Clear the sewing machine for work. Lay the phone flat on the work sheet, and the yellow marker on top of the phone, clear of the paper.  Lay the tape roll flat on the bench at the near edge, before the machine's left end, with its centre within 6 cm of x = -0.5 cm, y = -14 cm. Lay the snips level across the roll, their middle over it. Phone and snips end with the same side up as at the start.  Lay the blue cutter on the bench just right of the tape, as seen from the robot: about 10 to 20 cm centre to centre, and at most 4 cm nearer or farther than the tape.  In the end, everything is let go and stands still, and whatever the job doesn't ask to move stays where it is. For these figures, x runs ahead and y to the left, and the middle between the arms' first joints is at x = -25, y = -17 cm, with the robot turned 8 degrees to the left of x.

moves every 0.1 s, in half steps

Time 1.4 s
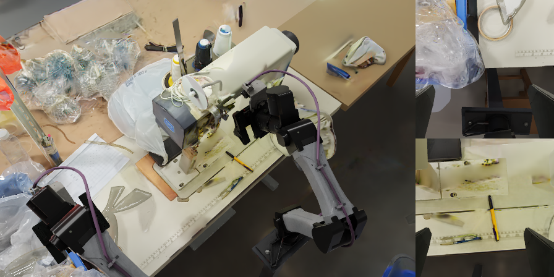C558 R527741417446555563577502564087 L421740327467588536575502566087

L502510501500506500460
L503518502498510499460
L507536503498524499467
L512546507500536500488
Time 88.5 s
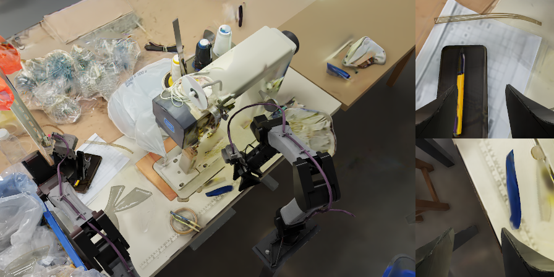C558 R521789390431563465467515593044 L395788411523543587597498475044

hold
hold
hold
hold
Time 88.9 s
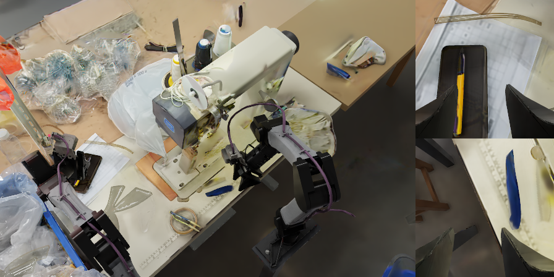C558 R521789390431563465467515593044 L395788411523543587597498475044

hold
hold
hold
hold
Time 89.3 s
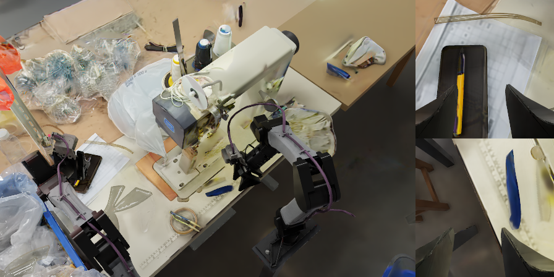C558 R521789390431563465467515593044 L395788411523543587597498475044

hold
hold
hold
hold
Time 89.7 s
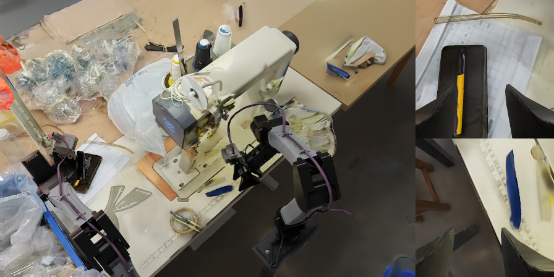C558 R521789390431563465467516593044 L395788411523543587597498475044

done
